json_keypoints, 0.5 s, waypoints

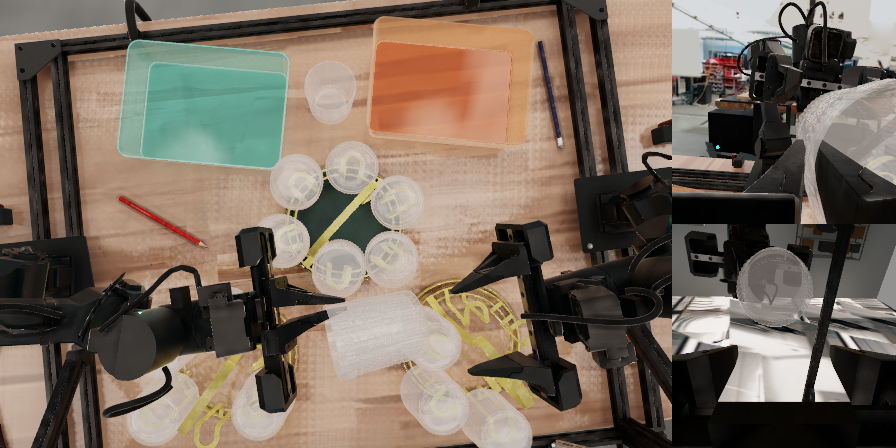R -99 -118 325, -13 98 13, -99 -11 -10, 79. L -64 14 301, 5 -99 14, -100 -5 3, 5. Camera 0 9 799, 4 -1 -100, -11 -99 1
{"right": {"points": [-84.2, -235.6, 309.6, -50.7, -111.9, 329.9, -148.0, -123.1, 320.3]}, "left": {"points": [-69.8, 132.3, 284.6, -76.1, 13.0, 301.5, -51.6, 14.1, 300.8]}}

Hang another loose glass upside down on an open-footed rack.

{"right": {"points": [-85.7, -222.2, 300.2, -42.1, -104.8, 334.7, -141.7, -109.3, 331.7]}, "left": {"points": [-59.5, 123.9, 284.6, -68.0, 9.5, 321.3, -48.0, 9.7, 321.1]}}
